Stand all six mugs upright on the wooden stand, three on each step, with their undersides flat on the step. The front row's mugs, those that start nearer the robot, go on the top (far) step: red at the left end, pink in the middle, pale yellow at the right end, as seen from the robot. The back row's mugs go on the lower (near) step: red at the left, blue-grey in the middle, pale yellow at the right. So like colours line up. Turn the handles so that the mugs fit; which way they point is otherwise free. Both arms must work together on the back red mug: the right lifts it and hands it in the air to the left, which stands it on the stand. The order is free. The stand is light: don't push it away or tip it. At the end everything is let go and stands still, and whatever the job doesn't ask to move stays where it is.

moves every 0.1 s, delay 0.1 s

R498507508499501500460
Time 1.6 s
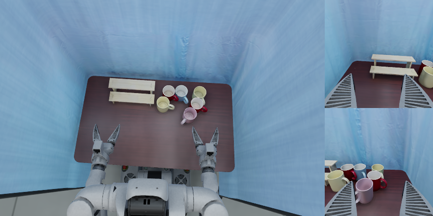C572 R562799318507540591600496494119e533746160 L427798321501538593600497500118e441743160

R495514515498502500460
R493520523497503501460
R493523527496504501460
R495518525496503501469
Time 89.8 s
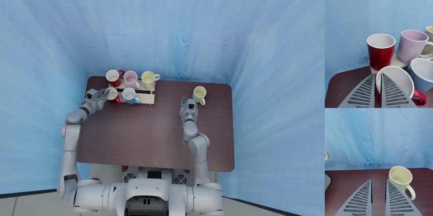C572 R545818370510561578599499489034e543792231 L417816381529560574593500463013e383772236

R517502510
R517503510500501500500
R524505512499502500500e519499513
R529504514499503500500e521499515 Le496496500
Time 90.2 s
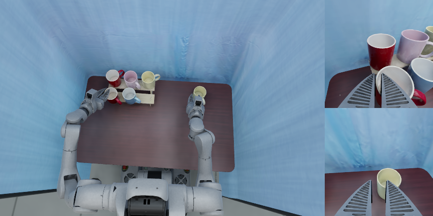C572 R555820374512563577599499485034e547792235 L417816381529560574593500463013e383772236

R523501512 Le495495500
R517501510500502500500
R514501509
R512501509500501501500e515498509
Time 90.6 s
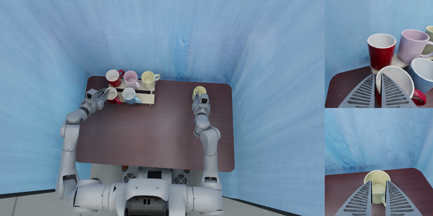C572 R563822377515563576598498482034e552792238 L417816381529560574593500463013e382771236

R510500508e517497508
R512499507500501499500
R509499506
R506499505500501500500
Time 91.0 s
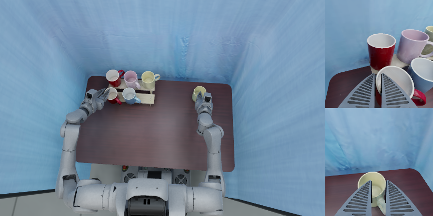C572 R568823379516564575598498481034e558791240 L417816381529560574593500463013e382771236

R505499504e512498504
R504499504e514497504
R506499504
R504500504500501500500
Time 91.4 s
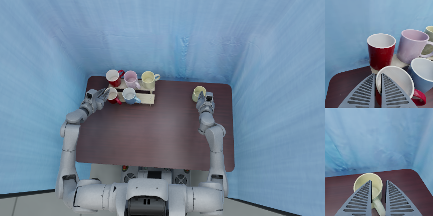C572 R571823380516564575598498480034e561791241 L417816381529560574593500463013e382771236

R501499504
R499498503e506498504 Le496496500
R498499502e507498502 Le496496500
R500499502
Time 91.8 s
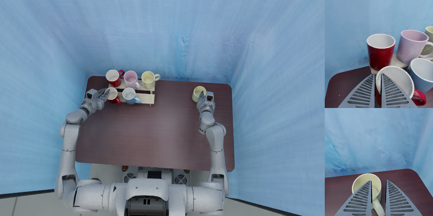C572 R571823380517564575598498480034e562790242 L417816381530560574593500463013e381771236

hold
R498500501
R498500501
R499499501
hold
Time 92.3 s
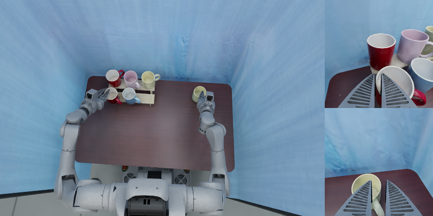C572 R571823381517564575598498480034e563790242 L417816381529560574593500463013e381770236

hold
hold
R501507504 L500502502498498499490
R502514508 L499504503497496498490
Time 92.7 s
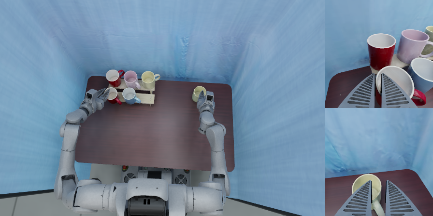C572 R571824381517564575598498480034e563790242 L417817381529560574593500464013e381770237

R504517510 L498505504496495498490
R505516510 L499506504496496498490
R505513508 L500506504497497498490
R504511507 L500508503498497498490
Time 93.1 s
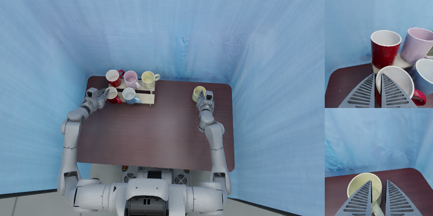C572 R572830384517564575598498479034e564790242 L416819382526563573595496469013e383772240

R502507505 L500507502
R502504503 L500505500e496496499
R501501502 L500503500e495495499
L499503499
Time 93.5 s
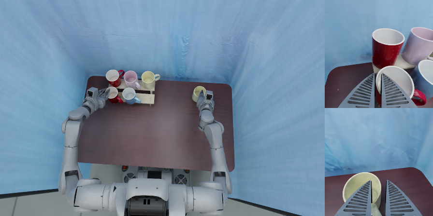C572 R573833386517564575598498479034e565790243 L416821383526564573596494471013e384773241

R501499501500500500475 L499502499500500501514
R501500500500500500475 L499502499500500501514
R501500500500500500489 L499503499499500500512
L499502499
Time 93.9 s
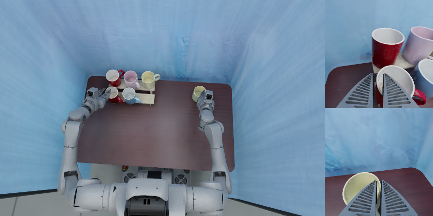C572 R573833386517564575598498479010e565790243 L416821383526564573596494471023e383772241

hold
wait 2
R501500500500500500491 L498491495503498499500
R500500500500500500491 L496482491507495498500
R500498499500500500491 L498475487510494497500
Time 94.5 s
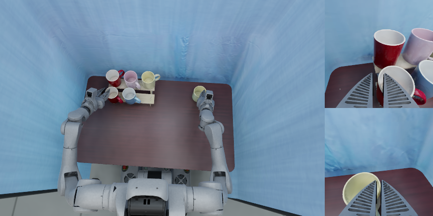C572 R573833386517564575598499479010e565790243 L415819382524562575596495473024e384773238

R500495499 L500471484510494497500
R500494500 L504478475510494499500
R498494500 L508486468509493500500
R498493501 L506492465508493500500
